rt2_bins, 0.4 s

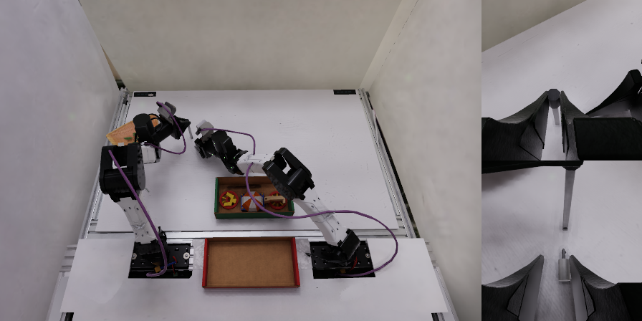R 450 208 13, 61 75 -24, 77 -63 0, 34. L 496 248 105, 75 -65 -10, -66 -75 -1, 15. Camera -181 18 937, 51 1 -86, 0 -100 -1

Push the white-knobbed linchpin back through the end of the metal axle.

0 128 128 128 128 130 128 158 128 129 128 128 128 128 255
